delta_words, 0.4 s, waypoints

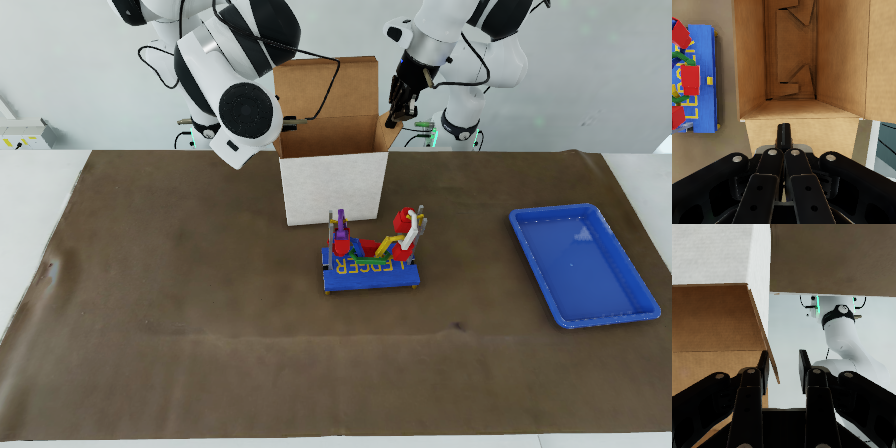R -139 574 658, -8 70 71, -99 -2 -10, 30. L 135 582 687, -24 97 -3, -10 0 99, 0. Camera 876, 2 82 58, 100 -2 0

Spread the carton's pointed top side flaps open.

R left 14 up 39 away 6 tipnear 2 ccw 1 tipleft 1 close 1 L right 13 up 14 away 9 tipaway 0 open 1
